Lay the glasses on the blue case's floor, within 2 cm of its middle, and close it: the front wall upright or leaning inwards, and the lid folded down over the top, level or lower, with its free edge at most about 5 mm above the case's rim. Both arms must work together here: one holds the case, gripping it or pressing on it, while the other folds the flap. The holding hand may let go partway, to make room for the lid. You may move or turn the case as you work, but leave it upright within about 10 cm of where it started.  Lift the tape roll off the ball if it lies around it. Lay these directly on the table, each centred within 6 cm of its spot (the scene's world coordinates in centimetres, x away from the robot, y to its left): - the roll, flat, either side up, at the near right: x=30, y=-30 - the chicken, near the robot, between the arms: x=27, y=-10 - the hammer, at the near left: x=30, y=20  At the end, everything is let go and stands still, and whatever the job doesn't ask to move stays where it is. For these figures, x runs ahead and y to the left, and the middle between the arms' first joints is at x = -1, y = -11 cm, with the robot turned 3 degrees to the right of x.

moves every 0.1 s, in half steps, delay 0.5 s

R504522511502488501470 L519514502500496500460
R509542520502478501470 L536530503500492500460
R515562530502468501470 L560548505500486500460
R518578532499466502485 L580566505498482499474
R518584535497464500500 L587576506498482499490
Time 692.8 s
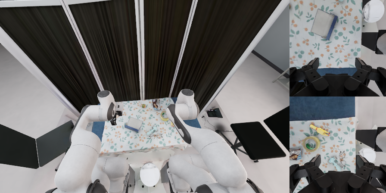C550 R564705360501600500503500400085e569621241 L440704358500600502503502400085e443620239

R518584535497464500500 L589580507497482497500
R517582537498462499500 L586580508497480497500
R518580535498464499500 L585578506497480497500
R518578535498464499500 L585576506497480497500
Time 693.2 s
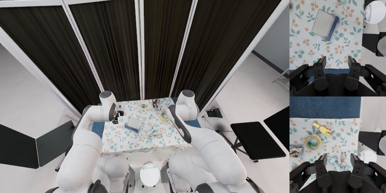C550 R565708362500600503513503401055e569620243 L443706359499600502507503400048e444620239

R516580534498462499500 L587578506497480497500
R516578534498462499500 L586576505498480496500
R516580534500462497500 L586578505498480496500
R518580535500462497500 L586578505495480496500
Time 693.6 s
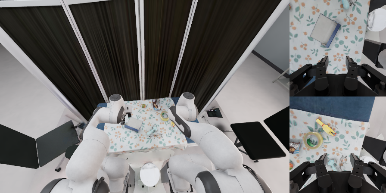C550 R567718367498600504529505404055e571617251 L455715360499600502516503401042e445618243

R518580532500464497500 L584576504495480496500
R518580532498464499500 L587578503495480496500
R518580535498464499500 L590576506497480495500
R516578538498464499500 L590574506497480495500
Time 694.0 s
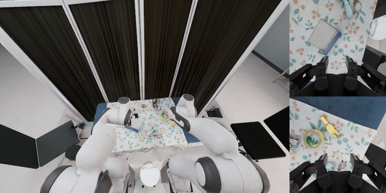C550 R570727372496600505544506411055e572614261 L466724361498600502525503403042e446616251

R513578541499464502500 L593572508497480495500
R512578543499464502500 L593572508495480496500
R513578544499466502500 L592572510495480496500
R516580544500466500500 L591574511494482498500
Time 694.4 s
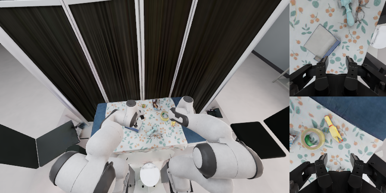C550 R572737376495600506559507420055e573613272 L477733362498600502533503406042e449614260

R516582544498466499500 L587576513496482499500
R516580544498466499500 L584576516496482499500
R514574540498470499500 L583574515497482497500
R514566537498474499500 L577570513497484497500
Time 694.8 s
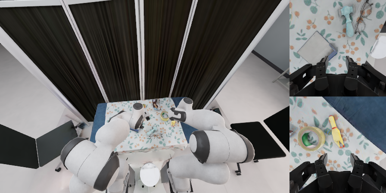C550 R574746380493600506573509432055e572613284 L488742362499600502542502409042e451613271

R511558532498478499500 L570562512497486497500
R507548526500482500500 L562554509497488497500
R502538522500486500500 L551542507497492497500
R500528516500490500500 L542536505497494497500
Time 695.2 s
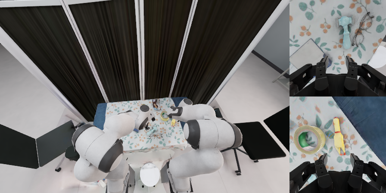C550 R576756385491599506583510445055e570615297 L500751363499600502550502414042e453614285

R501520511500494500500 L533530506498494499500
R501516508 L529528505
R502514507 L526526506500494500500
R503514505 L525526504
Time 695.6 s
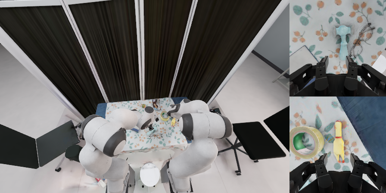C550 R578762388491599505588510454055e568617306 L508758364500600501556501417042e455617297

R503514505 L523526506
R502514504 L523528506500496500500
R502512504 L519524505
R500508503 L516522505
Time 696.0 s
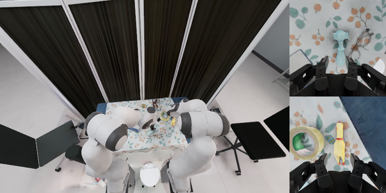C550 R578763389491599504589510456055e567618308 L512761364500600500559500419042e456619302

R500504503 L512518504
L509516505
R500496500 L506514505
R498494499 L507514503
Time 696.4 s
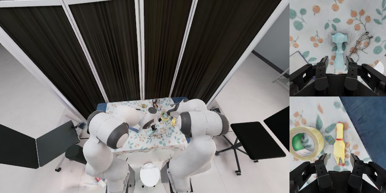C550 R578764390491599504590510457055e567619309 L515763364500600500560500420042e457620304

R498496499 L507512503
R500496497 L506510502
R500496497 L504506501
R500496497
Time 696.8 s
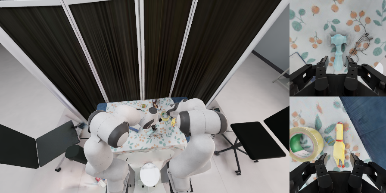C550 R578766390491600504590510457055e566620311 L516763365500600500561500421042e457620306

R500496497
R500496497 L497496500
R500496497 L497496500
R500496497 L497496500
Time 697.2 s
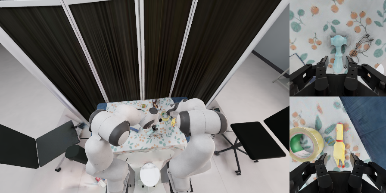C550 R578766390491600504590510457055e566620311 L516765365500600500561500421042e458621307

R500496497 L497496500
R498496499 L497496500
R498496499 L497496500
R498496499 L497496500
R498496499 L497496500
R498496499 L497496500
R498496496 L497496500
R498498496 L497496500
R499500494 L496496499
R499502494 L497496497
R499502494 L497498497
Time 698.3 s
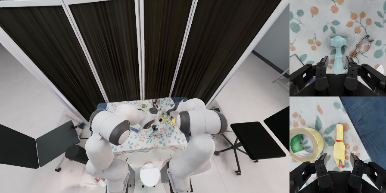C550 R578765390491599504590510457055e567619311 L517766365501600500561499421042e458622308

L497500497
L497500495
L497502495
L497502495
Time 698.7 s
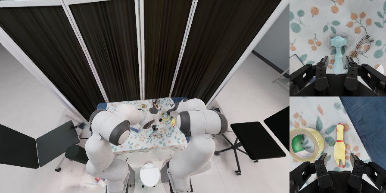C550 R578765390491599505590510457055e567619311 L517765365501600500561500421042e458622308

L497502495
R499520504 L498522496
R499538507 L500538497499502502500
R499542507 L503540500
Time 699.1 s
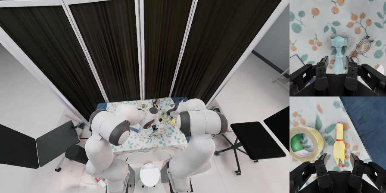C550 R578765390491599504590510457055e567619311 L517765366501600500561500421042e458621308

R504554508 L510550500
R507560511 L514554501
R507562511 L517552501498502496500
R508560512 L517550501
R507554513 L516544503
R506548518 L516538505
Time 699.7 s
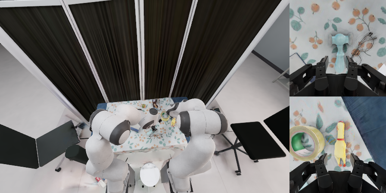C550 R577766389489599505589512457055e566620311 L515767365498600501560502420042e458622309

R505544519 L516536505
R505544519 L516536505
R506544518 L516536505
R506540518 L516532505
